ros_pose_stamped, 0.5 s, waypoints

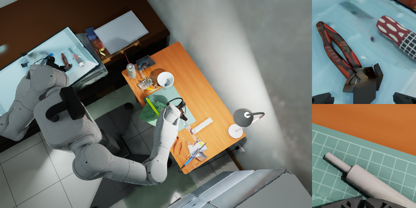R 517 -120 17, 46 14 -88, 29 -96 0, 6. L 12 502 90, 39 46 -80, 77 -64 0, 46. Camera 193 -372 1393, 15 26 -95, 86 -51 0
right_pose: {position: {x: 0.5171, y: -0.1196, z: 0.0168}, orientation: {x: -0.958, y: -0.140, z: -0.246, w: 0.037}}
right_gripper: {position: 0.0058}
left_pose: {position: {x: 0.0119, y: 0.5024, z: 0.0903}, orientation: {x: -0.859, y: -0.400, z: -0.290, w: 0.135}}
left_gripper: {position: 0.0459}

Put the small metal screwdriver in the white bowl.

right_pose: {position: {x: 0.5197, y: -0.1153, z: 0.0468}, orientation: {x: -0.959, y: -0.143, z: -0.242, w: 0.038}}
right_gripper: {position: 0.0000}
left_pose: {position: {x: 0.0122, y: 0.5026, z: 0.0910}, orientation: {x: -0.860, y: -0.398, z: -0.288, w: 0.136}}
left_gripper: {position: 0.0460}
